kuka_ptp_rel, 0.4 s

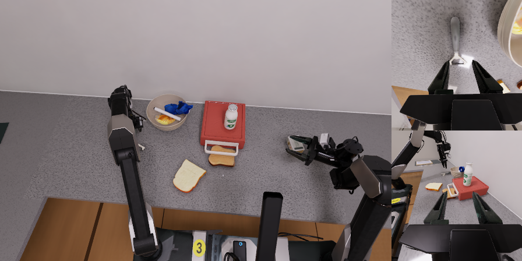R joints 0 113 -31 -85 69 -2, 361 -171 202, 34 94 -4, 94 -34 0, 56. L joints 19 139 -133 72 -2 2, 438 472 95, 12 3 -99, 30 -96 0, 54. Camera -102 147 1002, 53 5 -85, 8 -100 -1

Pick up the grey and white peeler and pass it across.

R: PTP_REL {A1 0.09, A2 0.01, A3 0.07, A4 -0.11, A5 -0.05, A6 0.07}
R: GRIP(55.3)
L: PTP_REL {A1 0.36, A2 3.18, A3 -1.93, A4 0.58, A5 -0.05, A6 0.00}
L: GRIP(53.2)
